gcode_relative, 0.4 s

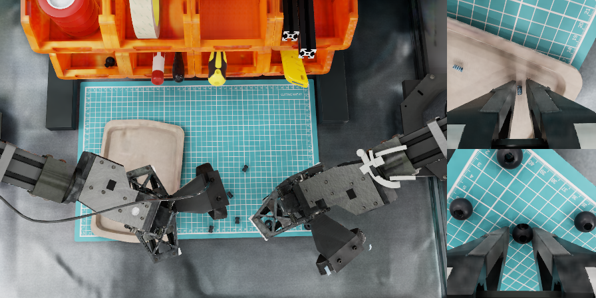R -132 -141 16, 0 0 -100, -59 81 0, 17. L -148 89 17, 0 1 -100, -96 -29 0, 6. Camera -176 -5 800, 18 -4 -98, -3 -100 3

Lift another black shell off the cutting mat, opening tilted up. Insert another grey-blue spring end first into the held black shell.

T1 G91 G1 X-0.3 Y0.0 Z7.7 A2.3 B1.7 C-2.2 S0.0
T2 G91 G1 X0.5 Y0.3 Z16.6 A-3.3 B1.2 C-0.8 S0.0
